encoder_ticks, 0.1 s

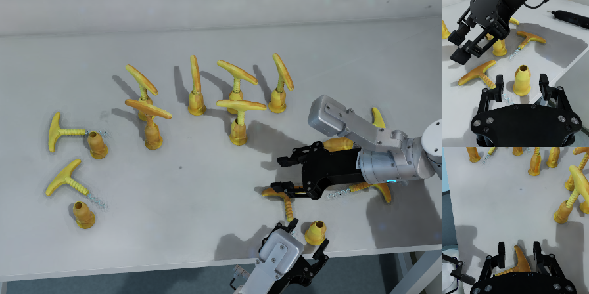R joints 57 29 -50 -47 22 10 67, 584 -110 78, 20 80 -57, 97 -25 0, 39. L joints -24 13 62 -87 -30 11 18, 486 -138 54, 76 -61 -23, -62 -78 0, 48. Camera 149 1 870, 52 -1 -85, -1 -100 1
2696,2372,1479,1510,2302,2160,2814,39,1779,2194,2752,1053,1710,2174,2254,48

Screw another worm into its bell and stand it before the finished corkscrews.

2696,2372,1479,1510,2302,2160,2814,38,1760,2157,2760,1133,1718,2136,2233,48
